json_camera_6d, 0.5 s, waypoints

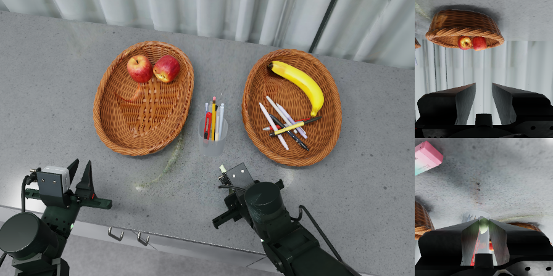R 63 116 737, -34 -31 89, -87 46 -17, 13. L -258 57 652, 14 -80 59, -99 -12 6, 24. Camera 775, 1 -43 -90
{"right": {"position": [0.063, 0.116, 0.737], "rotation": [0.355, 0.832, 0.426, -0.870, 0.461, -0.174], "gripper": 0.013}, "left": {"position": [-0.258, 0.057, 0.652], "rotation": [-0.024, 0.593, 0.805, -0.990, -0.124, 0.062], "gripper": 0.024}}

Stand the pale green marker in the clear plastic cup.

{"right": {"position": [0.063, 0.103, 0.704], "rotation": [0.481, 0.776, 0.408, -0.804, 0.576, -0.146], "gripper": 0.000}, "left": {"position": [-0.258, 0.058, 0.652], "rotation": [-0.024, 0.594, 0.804, -0.990, -0.124, 0.062], "gripper": 0.025}}
